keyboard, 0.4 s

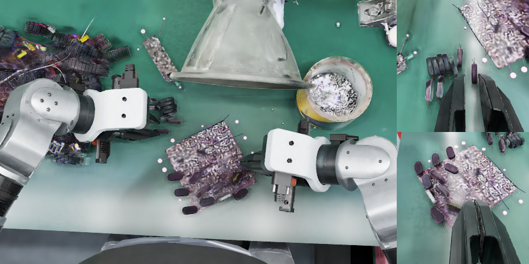R 66 673 95, -80 59 11, 14 0 99, 0. L -61 691 147, 72 69 0, -1 1 -100, 11. Camera 711, 0 98 20, 100 0 0

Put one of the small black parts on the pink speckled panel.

R> f4 L> d1 f1 x11
